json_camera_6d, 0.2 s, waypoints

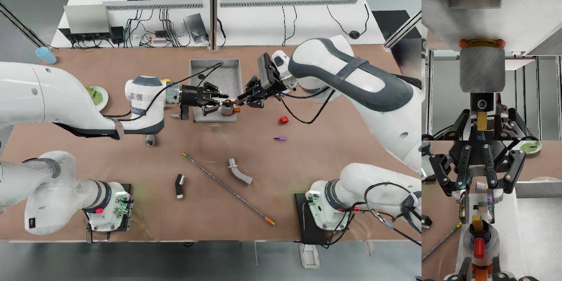R 123 -161 707, -70 27 66, -3 -94 35, 22. L 57 -161 689, 98 5 20, -2 -94 34, 24. Camera 937, -1 -35 -94
{"right": {"position": [0.123, -0.161, 0.707], "rotation": [-0.716, -0.221, -0.662, -0.033, -0.937, 0.348], "gripper": 0.022}, "left": {"position": [0.057, -0.161, 0.689], "rotation": [-0.206, 0.339, 0.918, -0.023, -0.939, 0.342], "gripper": 0.024}}

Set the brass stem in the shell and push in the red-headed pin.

{"right": {"position": [0.128, -0.157, 0.708], "rotation": [-0.727, -0.215, -0.652, -0.028, -0.940, 0.340], "gripper": 0.022}, "left": {"position": [0.057, -0.161, 0.689], "rotation": [-0.206, 0.340, 0.918, -0.024, -0.939, 0.343], "gripper": 0.024}}
